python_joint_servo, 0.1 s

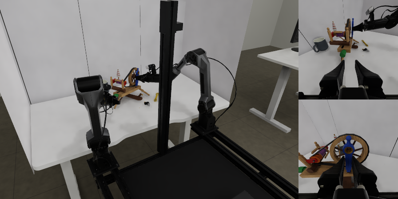R joints 20 103 -47 -25 -45 26, 438 -89 149, 80 58 -16, 55 -81 -20, 17. L joints -11 73 -20 61 -41 -36, 280 138 126, 63 -68 -38, -74 -68 -1, 29. Camera -711 420 705, 77 -40 -50, -46 -89 0
right.servo_j([0.349, 1.801, -0.825, -0.430, -0.784, 0.449])
right.gripper.move(0.017)
left.servo_j([-0.194, 1.268, -0.345, 1.068, -0.716, -0.620])
left.gripper.move(0.029)

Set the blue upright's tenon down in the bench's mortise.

right.servo_j([0.364, 1.822, -0.837, -0.392, -0.772, 0.396])
right.gripper.move(0.004)
left.gripper.move(0.030)
